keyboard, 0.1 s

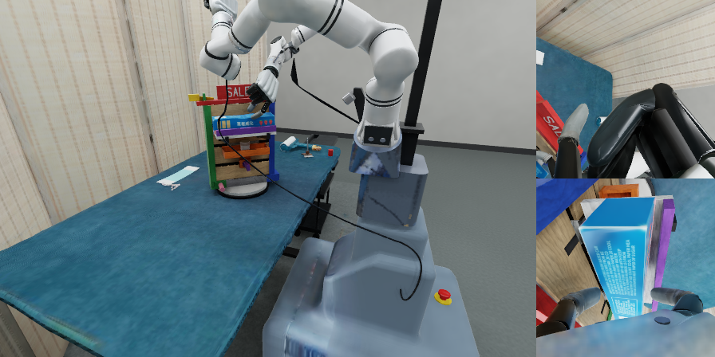R -57 171 952, -53 84 4, 21 18 -96, 56, tips -4 86 133, -14 132 153, -15 87 76, -34 79 72, -51 80 66. L -153 -96 986, -24 41 88, 22 -86 47, 88, tips 6 71 142, 17 149 151, 21 87 84, 37 78 73, 54 80 67. Camera 486, 0 40 92, 100 1 0

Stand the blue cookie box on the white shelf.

R> d7 r11 w2 k1 e1 z7
